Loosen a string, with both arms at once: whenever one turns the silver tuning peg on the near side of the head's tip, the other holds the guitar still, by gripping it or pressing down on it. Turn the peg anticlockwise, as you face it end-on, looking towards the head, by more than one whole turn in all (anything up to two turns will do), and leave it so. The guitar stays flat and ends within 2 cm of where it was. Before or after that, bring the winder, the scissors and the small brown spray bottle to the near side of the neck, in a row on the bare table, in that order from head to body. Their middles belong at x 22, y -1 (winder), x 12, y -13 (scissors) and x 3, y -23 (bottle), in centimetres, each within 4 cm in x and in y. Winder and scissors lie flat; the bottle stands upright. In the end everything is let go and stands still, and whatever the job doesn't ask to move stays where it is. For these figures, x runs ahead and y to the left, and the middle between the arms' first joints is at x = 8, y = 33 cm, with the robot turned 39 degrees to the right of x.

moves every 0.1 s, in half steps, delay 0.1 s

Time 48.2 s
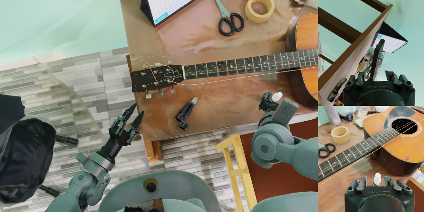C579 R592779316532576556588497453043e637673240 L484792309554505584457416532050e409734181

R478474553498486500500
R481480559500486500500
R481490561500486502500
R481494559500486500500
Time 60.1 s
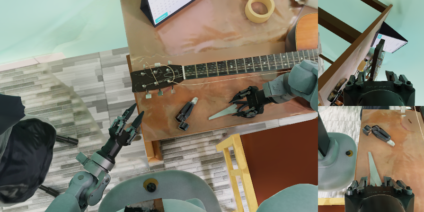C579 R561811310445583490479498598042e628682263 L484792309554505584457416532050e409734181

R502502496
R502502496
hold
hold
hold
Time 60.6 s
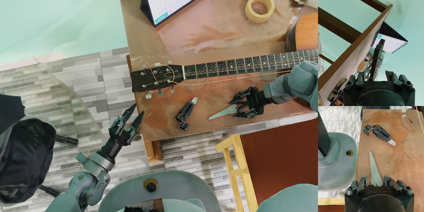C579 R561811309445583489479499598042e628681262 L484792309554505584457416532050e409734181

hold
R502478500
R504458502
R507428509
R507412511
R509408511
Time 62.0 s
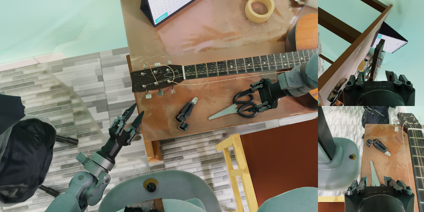C579 R564788309446583489479499598042e634669254 L484792309554505584457416532050e409734181

hold
hold
hold
hold
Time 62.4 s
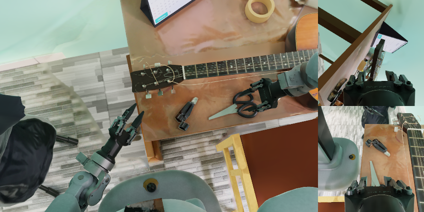C579 R564788310445583489479499598042e634669254 L484792309554505584457416532050e409734181

hold
hold
hold
hold
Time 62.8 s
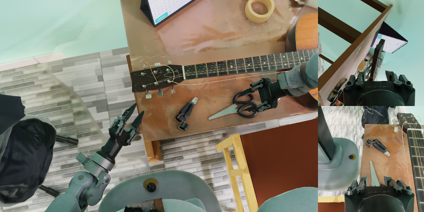C579 R564788310445583489479499598042e634669254 L484792309554505584457416532050e409734181

done
